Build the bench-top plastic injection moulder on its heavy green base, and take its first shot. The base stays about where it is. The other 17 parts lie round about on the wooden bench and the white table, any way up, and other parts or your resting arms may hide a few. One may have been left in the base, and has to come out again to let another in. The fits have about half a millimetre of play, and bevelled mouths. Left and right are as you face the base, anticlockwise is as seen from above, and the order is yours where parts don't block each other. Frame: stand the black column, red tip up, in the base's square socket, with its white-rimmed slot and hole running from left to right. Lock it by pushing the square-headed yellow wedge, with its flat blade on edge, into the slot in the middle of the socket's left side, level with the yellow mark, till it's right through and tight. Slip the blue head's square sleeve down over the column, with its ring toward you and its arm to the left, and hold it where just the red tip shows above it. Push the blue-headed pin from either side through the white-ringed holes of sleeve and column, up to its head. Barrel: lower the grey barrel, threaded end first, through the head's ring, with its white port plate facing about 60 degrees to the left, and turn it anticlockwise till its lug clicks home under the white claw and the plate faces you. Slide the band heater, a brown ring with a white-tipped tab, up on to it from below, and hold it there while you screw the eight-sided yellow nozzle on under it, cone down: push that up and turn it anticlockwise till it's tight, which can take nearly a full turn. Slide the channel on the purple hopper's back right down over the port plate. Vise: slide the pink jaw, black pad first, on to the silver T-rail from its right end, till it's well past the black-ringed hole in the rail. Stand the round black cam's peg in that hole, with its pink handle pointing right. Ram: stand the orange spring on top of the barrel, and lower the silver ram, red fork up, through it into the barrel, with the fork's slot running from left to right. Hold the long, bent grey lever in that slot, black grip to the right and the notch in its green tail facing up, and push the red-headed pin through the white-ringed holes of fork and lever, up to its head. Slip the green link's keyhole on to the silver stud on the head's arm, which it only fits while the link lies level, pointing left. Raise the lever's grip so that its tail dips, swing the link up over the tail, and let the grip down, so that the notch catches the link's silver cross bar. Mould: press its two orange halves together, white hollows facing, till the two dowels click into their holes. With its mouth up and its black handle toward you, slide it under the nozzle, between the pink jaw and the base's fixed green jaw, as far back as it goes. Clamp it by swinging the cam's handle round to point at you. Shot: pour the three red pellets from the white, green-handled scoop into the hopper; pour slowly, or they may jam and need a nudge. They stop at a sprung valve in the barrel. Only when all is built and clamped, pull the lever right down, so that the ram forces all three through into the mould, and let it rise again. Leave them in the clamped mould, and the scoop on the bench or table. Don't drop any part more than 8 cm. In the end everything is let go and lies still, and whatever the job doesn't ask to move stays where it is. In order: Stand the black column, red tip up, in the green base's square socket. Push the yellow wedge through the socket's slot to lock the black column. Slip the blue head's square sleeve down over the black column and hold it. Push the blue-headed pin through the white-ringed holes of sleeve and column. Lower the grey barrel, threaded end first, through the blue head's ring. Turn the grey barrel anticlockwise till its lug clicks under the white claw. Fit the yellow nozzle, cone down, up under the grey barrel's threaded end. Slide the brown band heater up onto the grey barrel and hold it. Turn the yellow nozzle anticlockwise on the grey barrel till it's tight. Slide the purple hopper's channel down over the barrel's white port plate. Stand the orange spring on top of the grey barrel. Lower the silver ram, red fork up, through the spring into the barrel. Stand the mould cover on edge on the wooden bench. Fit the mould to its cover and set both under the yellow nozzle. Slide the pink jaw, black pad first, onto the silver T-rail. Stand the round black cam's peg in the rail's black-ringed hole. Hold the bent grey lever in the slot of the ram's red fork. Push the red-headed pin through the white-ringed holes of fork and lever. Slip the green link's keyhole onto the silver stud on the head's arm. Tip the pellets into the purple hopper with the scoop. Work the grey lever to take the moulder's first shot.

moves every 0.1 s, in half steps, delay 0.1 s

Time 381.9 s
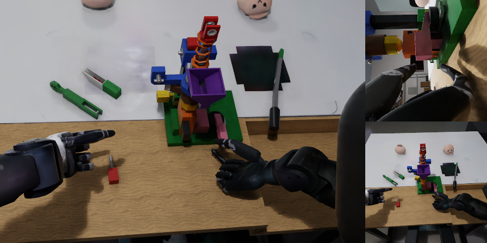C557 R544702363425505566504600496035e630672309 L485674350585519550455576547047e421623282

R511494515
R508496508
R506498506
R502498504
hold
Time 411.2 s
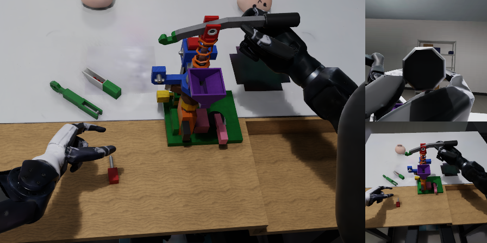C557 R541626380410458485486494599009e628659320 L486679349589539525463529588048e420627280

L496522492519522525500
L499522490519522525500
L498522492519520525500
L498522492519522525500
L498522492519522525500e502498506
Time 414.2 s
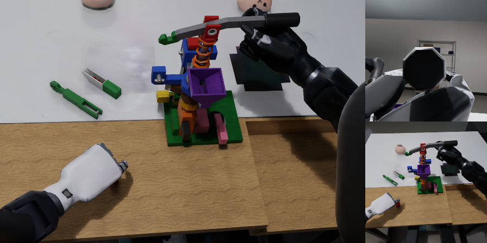C557 R541626380410458485486494599009e628659320 L487697341503585553585470543048e422636281

L507524486517514529500
L508516490519514527500
L510516491519514527500
L511516489519514529500
L512514491519516527500e503530486
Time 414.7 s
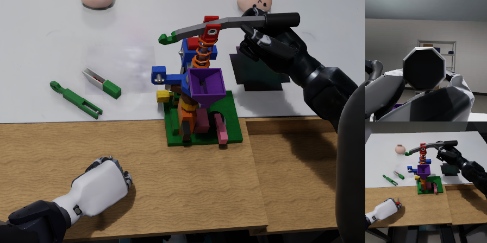C557 R541626380410458485486494599009e628659320 L488701339490573567596489527048e422640279

L514512491519516527500e501534482
L507518486507508516500
L505520484
L502510492
L502504496
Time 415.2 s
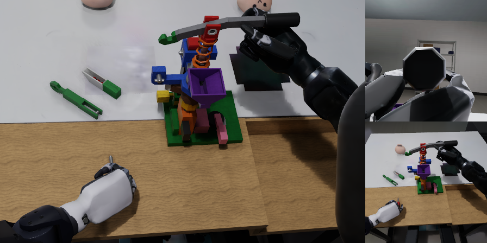C557 R541626380410458485486494599009e628659320 L490702339485564576598500519048e422644277

L502502496
L502502498
L502504498
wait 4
L498512508
L495524516
L497528518
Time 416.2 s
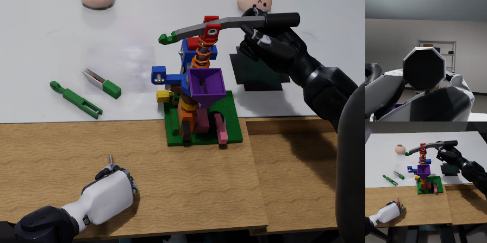C557 R541626380410458485486494599009e628659320 L490703339485564575598501519048e423645277

L501520512e505536482
L503514510e505538476
L500522500
L498530496
L500520502
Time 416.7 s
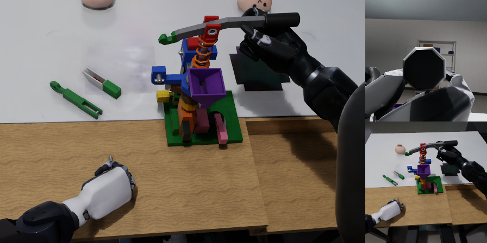C557 R541626380410458485486494599009e628659320 L489707343485564576598500519048e424651276

L502514508e507528484
L502512506e507530480
L502512498
L502514490
L502504496
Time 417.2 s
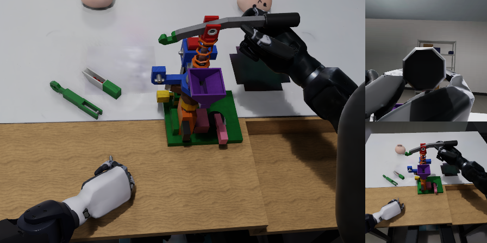C557 R541626380410458485486494599009e628659320 L489710344485564575598501519048e425655274

hold
hold
hold
hold
L502500500500500498460
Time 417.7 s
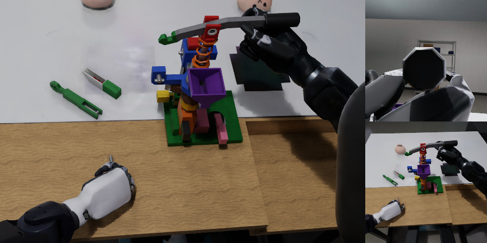C557 R541626380410458485486494599009e628659320 L489710344485564575598500519048e425655274

L500500500500500500460
L500500500500500500482
L500500500500500500488
L500498500500500500488
L500500500500500500488
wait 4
L502472500
L504446502500500498490
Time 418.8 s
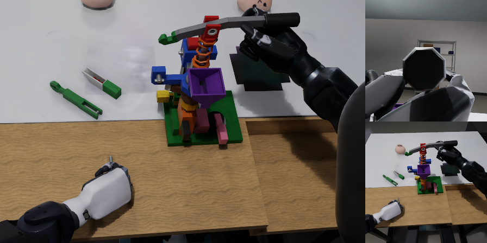C557 R541626380410458485486494599009e628659320 L489710343486565575598500518018e425655274

L536426504503502484490
L557420513507502474490e506508502
L581424512508506466490e518532509
L594432507504506462490
L602438499502510462490
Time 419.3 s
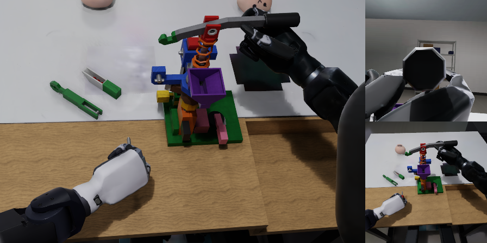C557 R541626380410458485486494599009e628659320 L500693346498562578597483516018e426656275

L606432501504510460490
L602424507506508458490e553566521
L604418507508508456490e563574521
L602426501504508454490
L600434495500510456490
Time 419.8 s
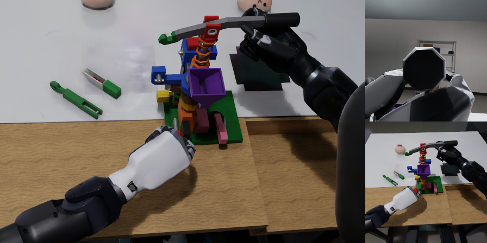C557 R541626380410458485486494599009e628659320 L522677348522556580588453509018e436668281

L590424499502508456490
L584418500504506454490e587570514
L574414502506506454490e594572507
L568424495504506454490
L554432495502506456490
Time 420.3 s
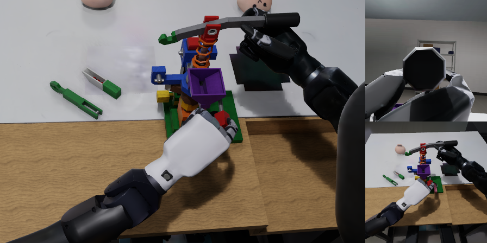C557 R541626380410458485486494599009e628659320 L539658349543541581566425502018e453681285

L536430502502502456490
L509426510502498454490e581548488
L497430512502498456490e581548480
L481440513500498456490
L471446517500498458490
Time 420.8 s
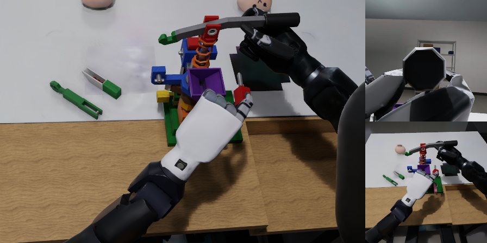C557 R541626380410458485486494599009e628659320 L543641350554520582536407499018e469690285

L455444522502494458490
L443442527502492458490e557520491
L459462524501494472490e552518493
L483484517499500484490
L499496510498502492490
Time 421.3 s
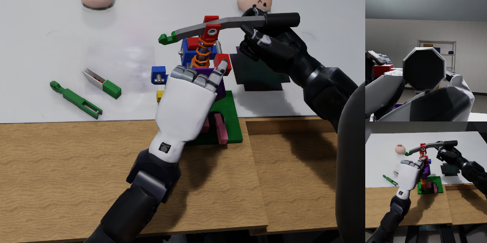C557 R541626380410458485486494599009e628659320 L532629356553503585508400498018e478694284

L496494510500500494490
L494492510500500494490
L491490512500500494490e520502503
L491488512502500494490e522502503
L496494508
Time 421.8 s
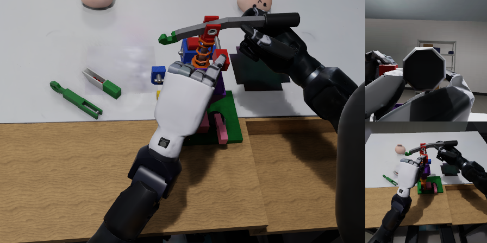C557 R541626380410458485486494599009e628659320 L531629358554501584504400499018e481694284

L502498504
hold
L500496500
L500496498
hold
L498496500500498498490
L496494500500496496490
L498496502
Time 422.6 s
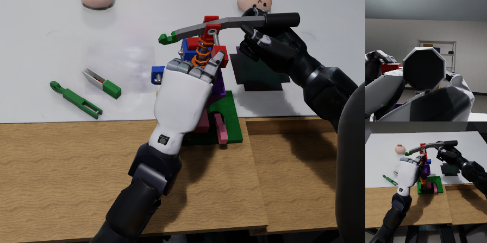C557 R541626380410458485486494599009e628659320 L531628359554500584502400499018e483694285

hold
hold
L496500502
L496500502
hold
hold
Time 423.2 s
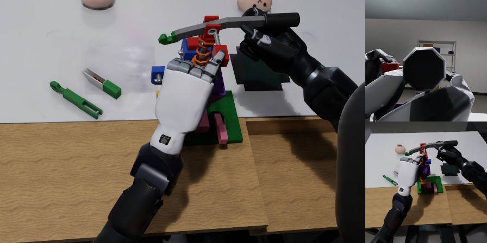C557 R541626380410458485486494599009e628659320 L531628359554500584501400499018e484694285

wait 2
L498502506
L495504512498498500490
L496502508
L498500506
L500500504
L500500506
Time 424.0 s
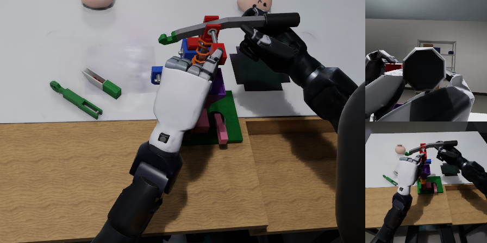C557 R541626380410458485486494599009e628659320 L530628361552500585501400500018e484694285

L500500508e510500502
L499500510e510498504
L499500514
L498500510
L498500506
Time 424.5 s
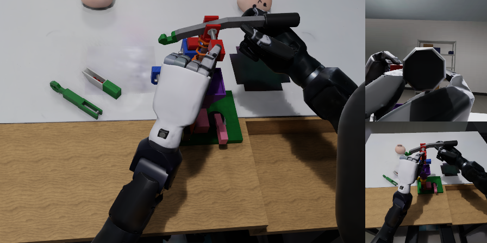C557 R541626380410458485486494599009e628659320 L529629363552500585501400500018e485694286

hold
hold
hold
R500500504498500498495 L498498506496502498490
R500500508496500498495 L497496512492502498490
R499500510494500498495 L497494514490500499490
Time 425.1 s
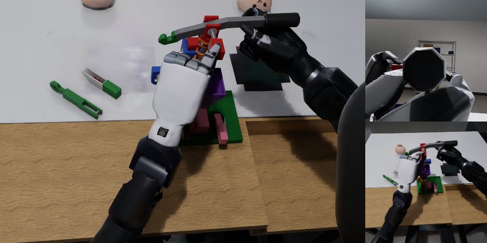C557 R541626380411458485486495599009e628659320 L529629363553501585501400500018e485694286

R499500512492500498495 L499492514490500499490
R499500512492500498495 L497494512492500498490
R497500512492500498495 L496496510494502498490
R498502506 L496500510
L498500510502502500490
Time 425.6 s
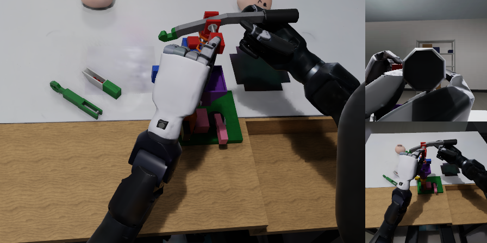C557 R541626383410458487486500599009e628658321 L529627366554505584500400506018e485692288

L499502512504500500490
L501504514504496500490
L501502512500494500490
L501502510
L498500510494498500490
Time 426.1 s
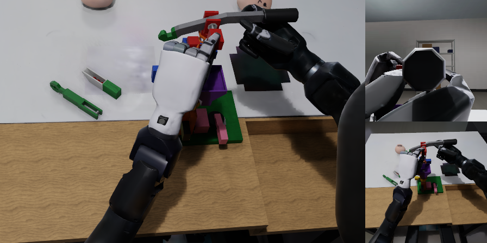C557 R541626383410458487486501599009e628658321 L529628368553503585500400504018e486692290

L495498512492500500490
L495498514494502500490
L495500514498504500490
Re506490502 L497502514502502500490
Re506490502 L497506516504502500490
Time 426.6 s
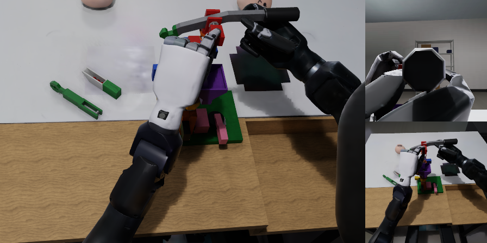C557 R541625384410458488486501599009e628657322 L529627370554505584500400506018e486691291

L497508516502498502490
L497506514500496502490
L497504512
L499504512496500500490
L499504510
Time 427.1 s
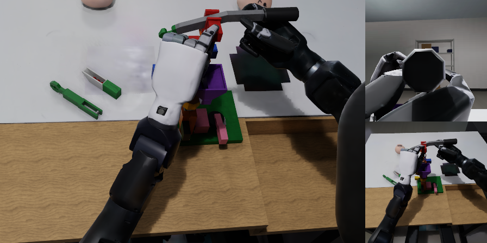C557 R541625384410458488486501599009e628656322 L529628372553503585499400504018e486690292

L500502508
L498504506
L498504506
L498504506
L498504506
L498504506
L498502506
L498504504
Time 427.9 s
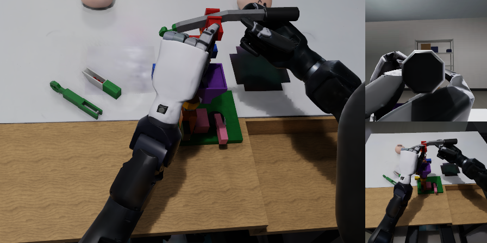C557 R541625384410458488487501599009e628656322 L529627373553504585500400505018e486690293

L498504504
L498502504
L498502504
L498502502
L498502502
L498502502
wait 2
R500500496504500500495 L502504496502500502490
R501498490508500500495 L504502490506500502490
R501500488508500500495 L507502486508500502490
R501502484508498500495 L509500482510502502490
R499500482508498500495 L511500481510502502490
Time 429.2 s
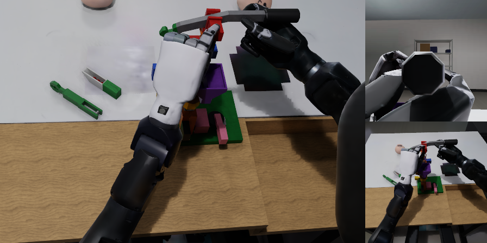C557 R542625383410458488488499599009e629656322 L529628372553503585499400503018e486690293

R499500482508498500495 L513500481510502502490
R499498486506498500495 L513498485508502500490
R499498490 L511498489506502500490
R498498492 L508498490
R496498492 L506498490
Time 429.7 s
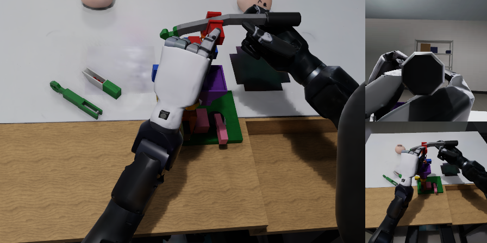C557 R542626382410458487488496599009e629657321 L530628371552500585500400500018e486690292

R496498492 L506498492
R498498494 L506498492
R498498496 L506498492
R498498498 L504496494
L504496496
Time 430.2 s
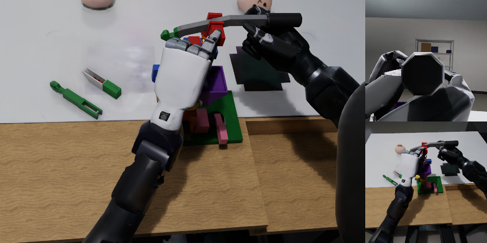C557 R542626381410459487488495599009e629658321 L530628371552499585500400499018e486691292

L504498496
L502498496
L502498496
L502498498
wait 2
L500498498500502500530
L500498498500502500530
L500498500500500500519
R504502508 L500498500500500500505
R506502508
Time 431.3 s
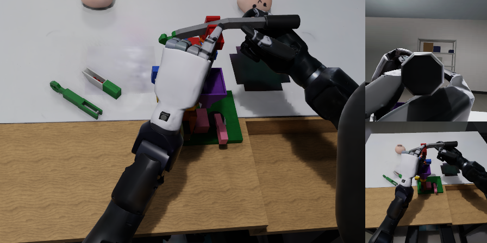C557 R541626380410459485486494599009e630658321 L530628370553499585500400499036e486691291

R504500504
R502500504
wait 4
L489500483
L479500471
L474502465
L479506479
L483506483
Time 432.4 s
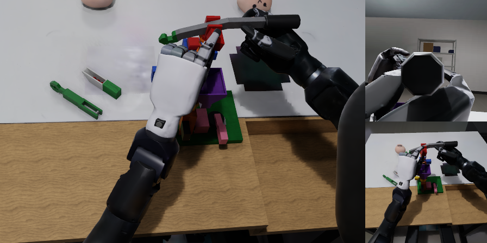C557 R541626380410459485486494599009e629658321 L528628366553499585500400499036e484692289

L485504485
L485502483
L487504485
L487502487498498500500
L487504487
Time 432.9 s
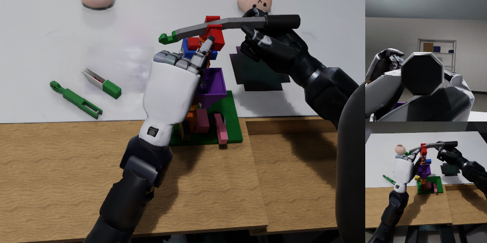C557 R541626380410459485486494599009e629658321 L525628362553499585501400499037e482694285

L487502485
L488502491
L490502498
L494502500
L496502500
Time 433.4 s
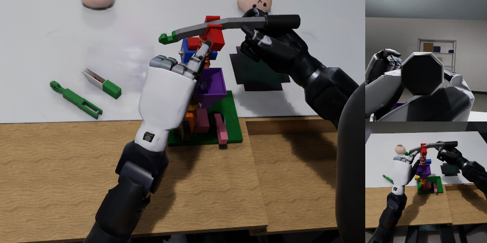C557 R541626380410459485486494599009e629658321 L524628360553500585501400499037e481694284

L496500500
L496500500
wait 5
L480522503492494510500
L462546508483488519500
L462544506485488519500
L460548508485488521500
L456554508483488525500
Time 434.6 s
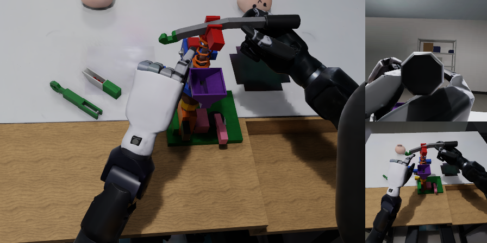C557 R541626380410459485486494599009e629658321 L518635362547513587509401509037e474694280

L462544508487490521500
L462546508485490523500
L459554510483488529500
L468540508487490523500
L465542510487490523500
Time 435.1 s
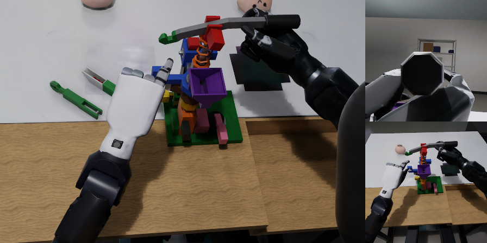C557 R541626380410459485486494599009e629658321 L510645364537531588524406523037e465693276

L461548514483490527500
L467540510487492521500
L467540512487492523500
L463552518483490529500
L471542517487492523500
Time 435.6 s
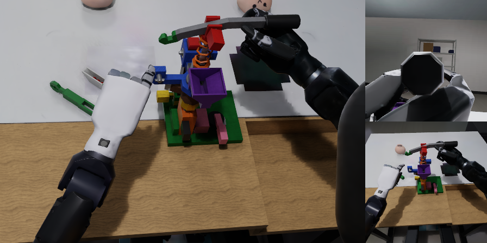C557 R541626380410459485486494599009e629658321 L501655367521548585538416538037e457690274

L469540518487492523500
L469550522483492527500
L473538519487494523500
L471536521487492523500
L469546526483492529500
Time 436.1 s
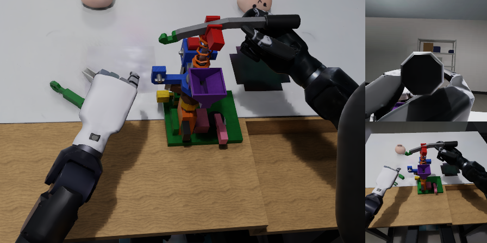C557 R541626380410459485486494599009e629658321 L493665371507560580547428551037e452687274

L477536521487494521500
L473532523487494521500
L469546528483490527500
L475536525487492523500
L477534525487494521500
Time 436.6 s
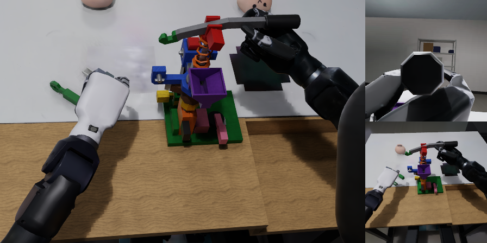C557 R541626380410459485486494599009e629658321 L485677377487571569555447565037e449683278

L471544529483492527500
L477534523485494521500
L477532525487494521500
L470542531483492527500
L479536523485494521500
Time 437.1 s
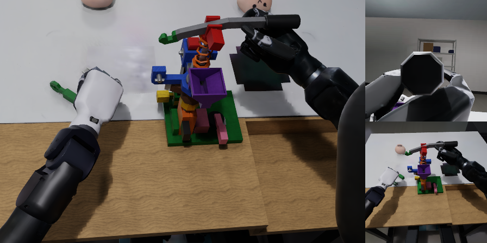C557 R541626380410459485486494599009e629658321 L479687382470576558558467574037e448680283

L483528523489494519500
L483530523487494521500
L481536523485494519500
L493516518491498512500
L497512514494498510500e501484522
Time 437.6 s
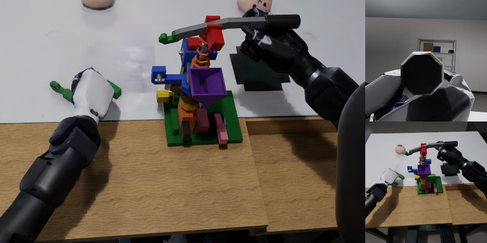C557 R541626380410459485486494599009e629658321 L472695386454576546557485581037e449677288

L497516512493498512500e501484522
L491514514493496512500
L489508513496496510500
L493506512496498508500
L495508512496498508500
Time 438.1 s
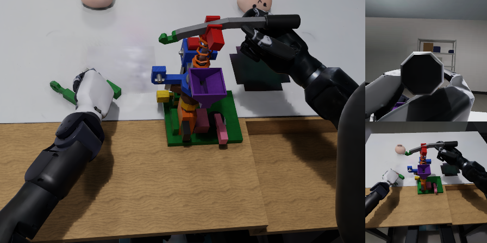C557 R541626380410459485486494599009e629658321 L470700388447575540555495583037e450674292

L498510510496498508500
L499510510496498508500
L504506508
L506502504
L506500502e498492506
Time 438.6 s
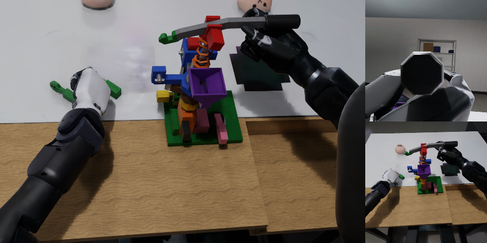C557 R541626380410459485486494599009e629658321 L468701389443574536553499585037e451673294

L506500502e496492506
L502498502
L500496504
hold
hold
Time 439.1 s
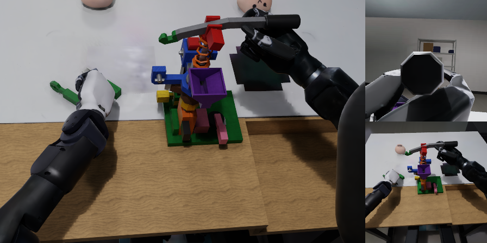C557 R541626380410459485486494599009e629658321 L471702389443573537555501584037e451673295

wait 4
L494512506
L488522509
L486526509
L492522506
L496518506
L498516506
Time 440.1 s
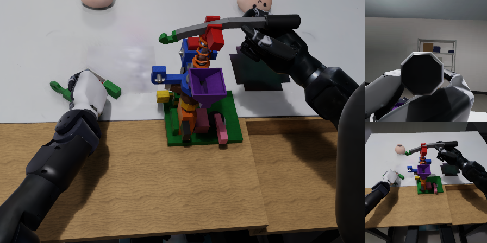C557 R541626380410459485486494599009e629658321 L466706391442574536553501585037e452673295

L500516504502502500500
L500514506
L502516504
L502516502
L504508502
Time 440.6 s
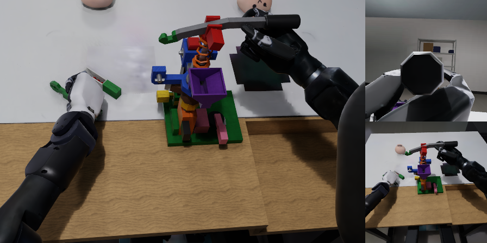C557 R541626380410459485486494599009e629658321 L464709392442573536553500584037e452673295

L506504500
L506504500
L508502500
L508502500
L506502500
hold
